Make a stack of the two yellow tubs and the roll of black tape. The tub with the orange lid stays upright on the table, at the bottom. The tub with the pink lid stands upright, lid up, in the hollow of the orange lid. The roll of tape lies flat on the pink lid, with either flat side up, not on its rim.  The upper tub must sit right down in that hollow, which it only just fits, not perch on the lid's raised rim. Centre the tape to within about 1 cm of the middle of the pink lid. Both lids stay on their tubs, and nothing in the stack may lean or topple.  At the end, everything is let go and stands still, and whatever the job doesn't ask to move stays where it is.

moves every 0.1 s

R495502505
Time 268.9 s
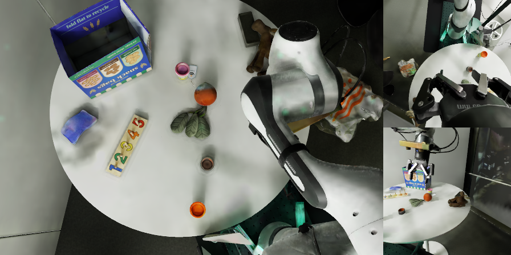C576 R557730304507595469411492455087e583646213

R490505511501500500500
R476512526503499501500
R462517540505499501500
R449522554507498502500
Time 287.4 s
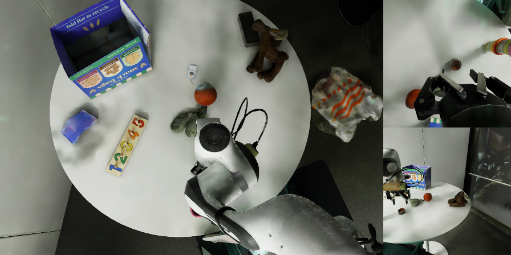C576 R515779291500600500436500423078e575645216

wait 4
R500506499
R499512498
R499524497
R500535496
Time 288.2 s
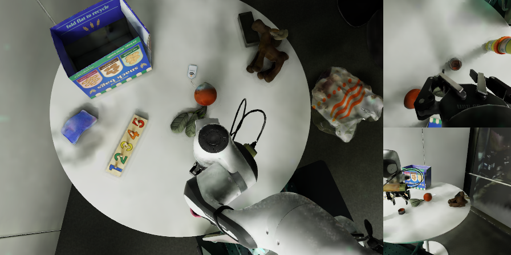C576 R514782291500600501436500423078e573645218

R502538496
R502538497
R502530498
R502522498
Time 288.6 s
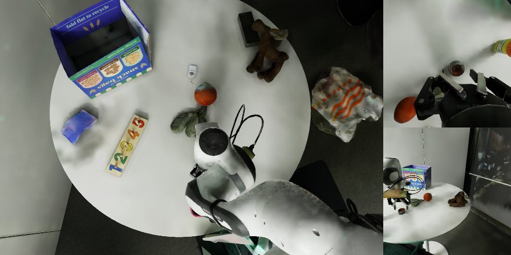C576 R514791291499600500437499423078e568645227

R502513498
R501507498
R501503499
hold
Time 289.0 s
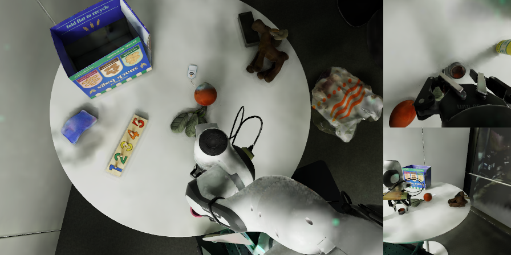C576 R514794291499600499437499423078e567645230

hold
R502501499
R502501499
R502501499
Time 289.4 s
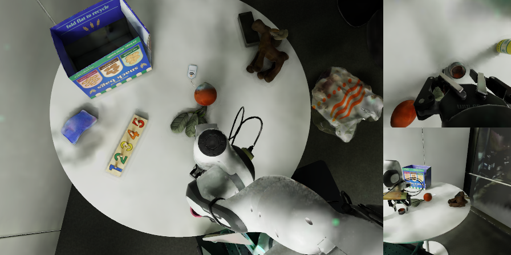C576 R514794291500600500436500423078e567645230

R501501499
hold
hold
hold
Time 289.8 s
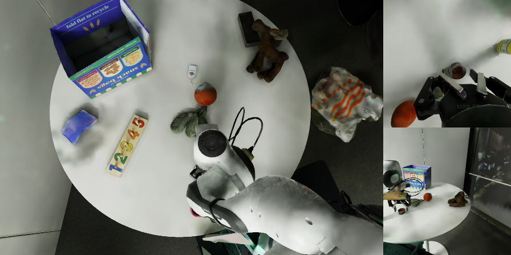C576 R515794290500600500435500424078e567645230

hold
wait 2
R500500500500500500460
R500500500500500500460
R500500500500500500460
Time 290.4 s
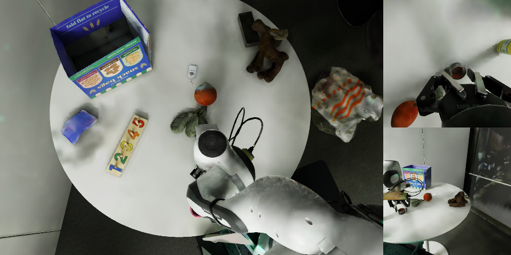C576 R515794290500600500435500424061e567645230

R500500500500500500460
R500500500500500500460
R500500500500500500460
R500500500500500500460
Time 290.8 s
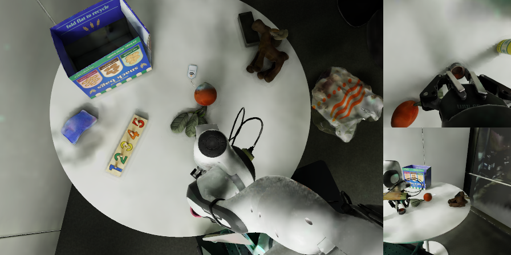C576 R515794290500600500435500424046e567645229

R500500500500500500460
R500500500500500500460
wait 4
R500492500
R500484500
R500463500
R500442499
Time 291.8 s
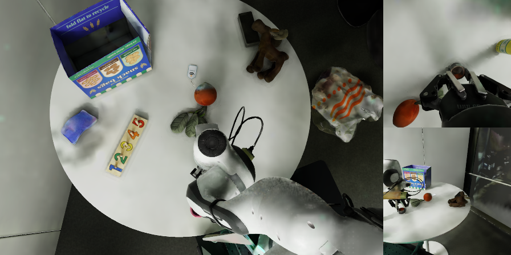C576 R515791291501600500435501424046e568645226

R500420498
R499405495500498502490
R496410480500496502490
R494420465500494503490
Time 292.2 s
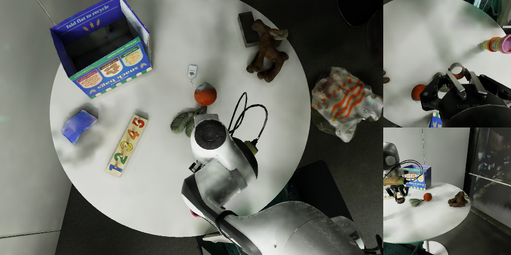C576 R514769291503600502435503424046e578647209

R488445440499493503490
R485466422498492503490
R484483415498493503490
R486493414499495502490
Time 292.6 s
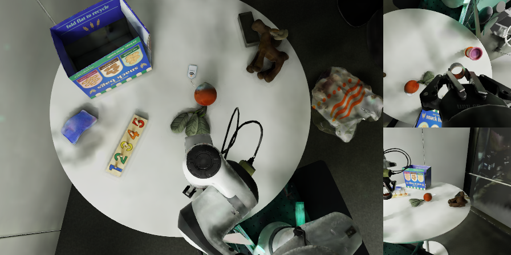C576 R509759273501600501441502420046e590652195

R491503428499497502490
R494509440
R498512460
R499513474
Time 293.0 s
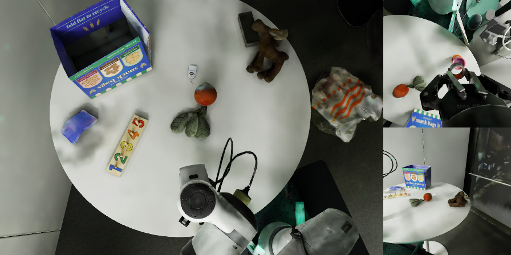C576 R507763257502600502442503418046e598657190

R498508485
R497504490498500502490
R495500491498500502490
R494499492498500503490
